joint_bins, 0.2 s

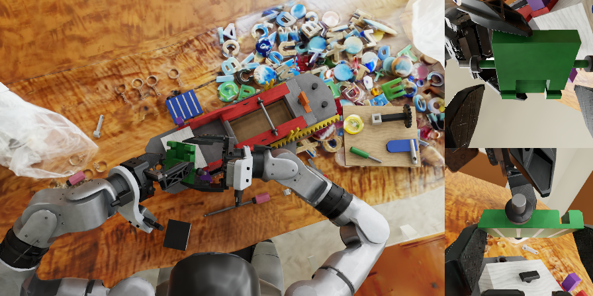R joints -60 -50 48 -14 54 -10 32, 244 64 171, -1 100 10, 92 -3 40, 68. L joints -87 103 -44 -23 3 -48 -41, 240 89 184, 52 -62 -59, 28 78 -56, 74. Camera 117 -2 846, 23 1 -97, 4 -100 0

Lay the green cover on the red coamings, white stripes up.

128 128 128 128 128 128 128 86 125 138 130 136 118 113 125 231
